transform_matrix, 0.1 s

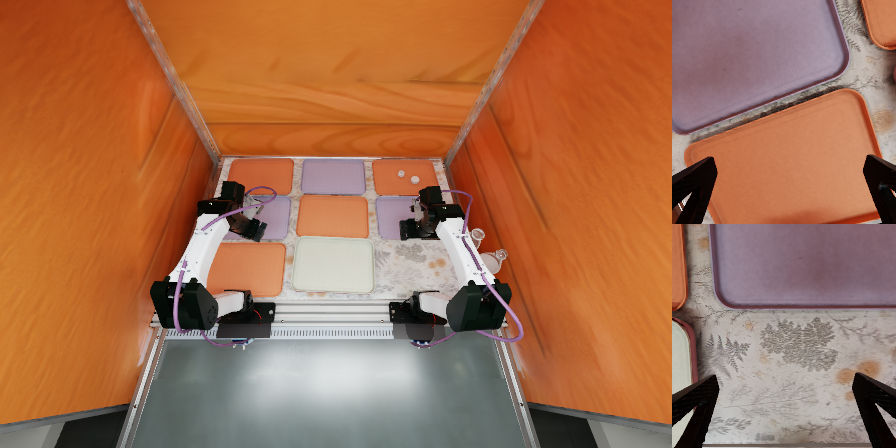R 245 -292 152, 27 0 -96, 2 -100 1, 91. L 253 291 162, 30 -2 -96, -34 -94 -8, 91. Camera -176 4 944, 50 -2 -86, 0 -100 2
right matrix: 0.962 0.020 0.274 0.245 0.020 -1.000 0.000 -0.292 0.274 0.006 -0.962 0.152; gripper: 0.091
left matrix: 0.893 -0.338 0.296 0.253 -0.347 -0.937 -0.022 0.291 0.285 -0.083 -0.955 0.162; gripper: 0.091

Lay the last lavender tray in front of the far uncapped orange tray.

right matrix: 0.962 0.021 0.274 0.245 0.022 -1.000 0.000 -0.292 0.274 0.006 -0.962 0.152
left matrix: 0.960 0.002 0.281 0.241 0.003 -1.000 0.000 0.287 0.281 0.001 -0.960 0.153
